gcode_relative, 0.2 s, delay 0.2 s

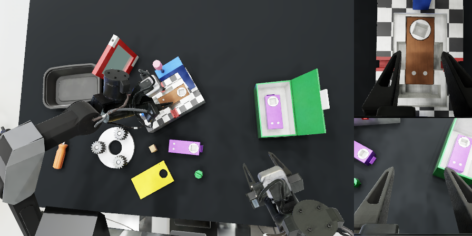R 261 -258 176, 74 35 -58, 43 -90 0, 55. L 437 -8 75, 33 -58 -74, -87 -49 1, 43. Camera 299 -196 730, 11 22 -97, 2 -97 -22

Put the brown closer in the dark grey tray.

T1 G91 G1 X0.0 Y0.0 Z0.0 A0.0 B0.0 C0.0 S56.1
T2 G91 G1 X0.3 Y0.3 Z-1.2 A0.0 B0.0 C0.0 S44.0
